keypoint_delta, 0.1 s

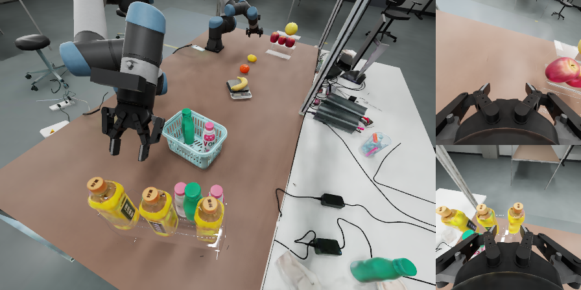R -180 341 246, -14 71 -69, -98 0 20, 56. L 376 627 1794, 32 76 57, 94 -18 -28, 85. Camera 759, 5 78 63, 100 -7 0

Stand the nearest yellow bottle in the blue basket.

R470483453490499496484499510 L500500500495501501504500499
